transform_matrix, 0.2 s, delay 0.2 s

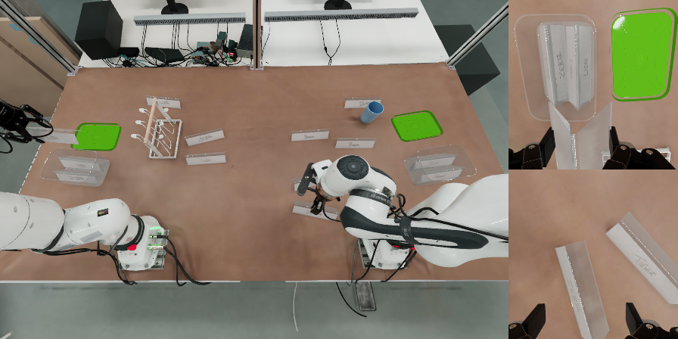R 117 -229 132, -1 -2 -100, 89 -45 0, 88. L 356 857 260, -3 -19 -98, 99 -11 -1, 61. Camera -53 22 936, 35 1 -94, -1 -100 -1
right matrix: 0.449 0.894 -0.005 0.117 0.893 -0.449 -0.018 -0.229 -0.018 0.003 -1.000 0.132; gripper: 0.088
left matrix: 0.102 0.994 -0.031 0.356 0.975 -0.106 -0.194 0.857 -0.196 -0.011 -0.981 0.260; gripper: 0.061

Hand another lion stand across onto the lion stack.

right matrix: 0.254 0.967 -0.003 0.101 0.967 -0.254 0.004 -0.235 0.003 -0.004 -1.000 0.113; gripper: 0.089
left matrix: 0.112 0.993 -0.023 0.338 0.974 -0.114 -0.194 0.907 -0.195 0.000 -0.981 0.206; gripper: 0.020
